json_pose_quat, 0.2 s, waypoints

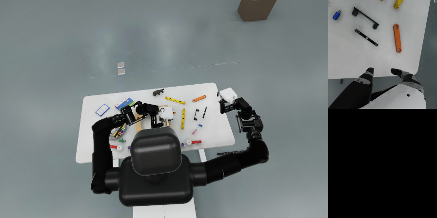R 489 -445 171, 29 23 -93, 93 15 33, 31, tips -3 139 200, -2 174 212, -19 118 166, -41 123 160, -62 131 156. L 381 -79 110, -4 -1 -100, 9 -100 0, 24, tips 13 119 201, 14 164 215, 27 115 170, 49 119 164, 70 124 158. Camera -108 -35 1151, 49 -3 -87, -8 -100 -1
{"right": {"position": [0.489, -0.445, 0.171], "rotation": [0.041, 0.626, 0.757, 0.183], "gripper": 0.031, "thumb": [-0.003, 0.139, 0.200], "index": [-0.002, 0.174, 0.212], "middle": [-0.019, 0.118, 0.166], "ring": [-0.041, 0.123, 0.160], "little": [-0.062, 0.131, 0.156]}, "left": {"position": [0.381, -0.079, 0.110], "rotation": [0.003, 0.999, 0.045, -0.022], "gripper": 0.024, "thumb": [0.013, 0.119, 0.201], "index": [0.014, 0.164, 0.215], "middle": [0.027, 0.115, 0.170], "ring": [0.049, 0.119, 0.164], "little": [0.070, 0.124, 0.158]}}

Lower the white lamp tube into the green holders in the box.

{"right": {"gripper": 0.030}, "left": {"position": [0.377, -0.089, 0.105], "rotation": [0.002, 0.999, 0.037, -0.023], "gripper": 0.021}}
